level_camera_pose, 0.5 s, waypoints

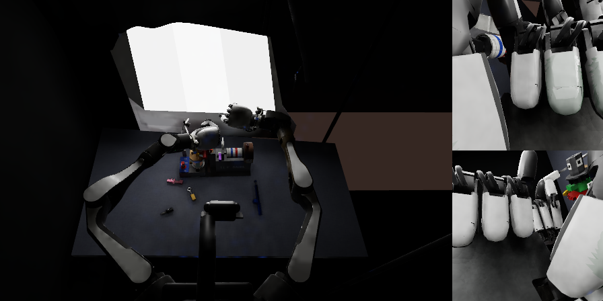R 36 901 781, -43 85 29, 88 47 -8, 58, tips 28 115 72, 31 33 77, 19 75 5, 35 73 -7, 50 72 -24. L -76 918 731, 2 87 49, 99 -8 9, 10, tips 39 -95 64, 37 -58 67, 19 -76 8, 34 -73 -5, 46 -74 -24. Camera 1137, 1 82 57, 100 -2 0
R509725445457585529588547492058t500500500i500500500m500500500r500500500l500500500 L481730433502587549599492509010t500500500i500500500m500500500r500500500l500500500

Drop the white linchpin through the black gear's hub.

R509725445457585529588547492064 L481732433503587549599492508000
